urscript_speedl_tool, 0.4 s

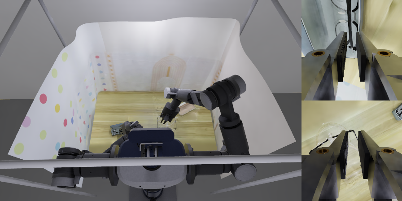R 73 1130 498, -25 97 -4, -88 -21 42, 12. L -250 1351 512, -41 89 20, 21 30 -93, 11. Camera 1419, -1 86 51, 100 1 0

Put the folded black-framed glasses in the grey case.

speedl(in_tool([0.000, 0.000, 0.000, 0.00, 0.00, 0.00]), a=5) # right
rq_move(214) # right
speedl(in_tool([-0.020, -0.075, -0.076, -0.11, -0.11, 0.00]), a=5) # left
rq_move(255) # left
